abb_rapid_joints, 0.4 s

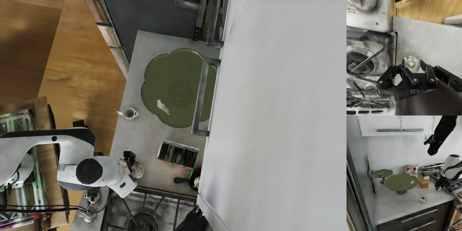R joints -16 2 -1 -140 1 155 1, 517 -154 29, 20 -7 -98, 31 95 0, 58. Camera 669 -170 1071, 5 18 -98, 97 -25 0
MoveAbsJ [-15.7,1.5,-0.8,-140.0,0.6,155.3,0.5], vmax, fine, tool0;
g_MoveTo 57.6;

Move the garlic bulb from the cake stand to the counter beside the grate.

MoveAbsJ [-15.6,1.6,-0.8,-139.7,0.6,155.1,0.6], vmax, fine, tool0;
g_MoveTo 23.7;
